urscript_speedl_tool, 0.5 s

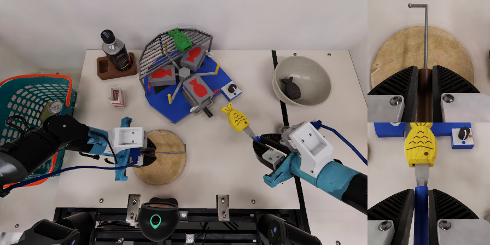R 206 448 84, -39 74 54, 82 1 58, 16. L -98 514 64, 62 78 -6, 4 -10 -99, 15. Camera 588, 0 95 30, 100 0 0

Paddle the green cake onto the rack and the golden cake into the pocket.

speedl(in_tool([0.000, 0.000, 0.000, 0.00, 0.00, 0.00]), a=5) # right
rq_move(255) # right
speedl(in_tool([-0.040, 0.004, 0.031, -0.03, 0.01, 0.03]), a=5) # left
rq_move(255) # left
